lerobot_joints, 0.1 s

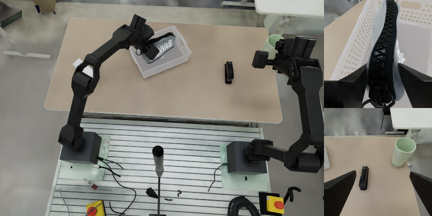R joints -1 70 74 -44 -1 1, 355 -411 280, 76 0 -64, -1 -100 -2, 86. L joints -28 136 121 -38 7 15, 523 105 92, 46 -38 -80, -69 -72 -6, 43. Camera -164 1 965, 37 2 -93, 6 -100 1
{"right_j1.pos": -1.0, "right_j2.pos": 70.4, "right_j3.pos": 74.3, "right_j4.pos": -43.9, "right_j5.pos": -1.0, "right_j6.pos": 0.6, "right_grip.pos": 100, "left_j1.pos": -28.1, "left_j2.pos": 136.2, "left_j3.pos": 120.7, "left_j4.pos": -38.1, "left_j5.pos": 6.5, "left_j6.pos": 14.8, "left_grip.pos": 50}

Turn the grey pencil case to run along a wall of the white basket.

{"right_j1.pos": -1.0, "right_j2.pos": 70.4, "right_j3.pos": 74.3, "right_j4.pos": -43.9, "right_j5.pos": -1.0, "right_j6.pos": 0.6, "right_grip.pos": 100, "left_j1.pos": -27.2, "left_j2.pos": 137.2, "left_j3.pos": 122.4, "left_j4.pos": -39.1, "left_j5.pos": 8.5, "left_j6.pos": 17.8, "left_grip.pos": 45}
